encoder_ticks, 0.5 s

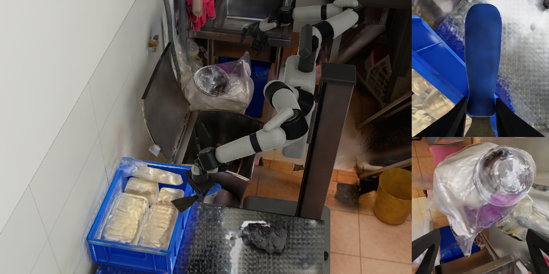R joints -100 127 -99 -132 -8 -4 -53, 280 -377 297, 42 1 -91, 91 1 42, 89. L joints -29 110 -33 -106 -15 -51 -51, 352 447 209, 0 -6 -100, -73 69 -4, 30. Torso joints 600. Base. Camera 117 1633 1627, 13 -72 -69, -98 -18 0
913,3494,921,550,1958,2002,1439,89,1723,3296,1667,841,1873,1468,1467,30,600,0,0,2048

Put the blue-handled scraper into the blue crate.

913,3494,921,550,1958,2002,1439,89,1750,3096,1805,1052,2045,1726,1261,0,600,0,0,2048
